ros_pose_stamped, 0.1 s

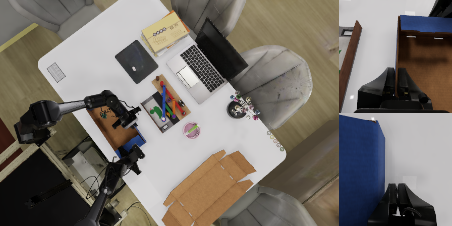R 310 -131 23, 23 -2 -97, -3 -100 1, 0. L 408 -4 31, -4 -64 -76, -100 7 0, 2. Camera 533 -142 1063, 6 7 -100, 77 -64 0
right_pose: {position: {x: 0.3098, y: -0.1307, z: 0.0231}, orientation: {x: 0.993, y: -0.015, z: 0.114, w: 0.009}}
right_gripper: {position: 0.0000}
left_pose: {position: {x: 0.4083, y: -0.0038, z: 0.0307}, orientation: {x: 0.639, y: -0.688, z: 0.236, w: 0.251}}
left_gripper: {position: 0.0024}

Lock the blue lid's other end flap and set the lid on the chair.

right_pose: {position: {x: 0.3148, y: -0.1250, z: 0.0260}, orientation: {x: 0.992, y: -0.004, z: 0.128, w: 0.004}}
right_gripper: {position: 0.0350}
left_pose: {position: {x: 0.4055, y: -0.0182, z: 0.0367}, orientation: {x: 0.649, y: -0.671, z: 0.245, w: 0.263}}
left_gripper: {position: 0.0000}
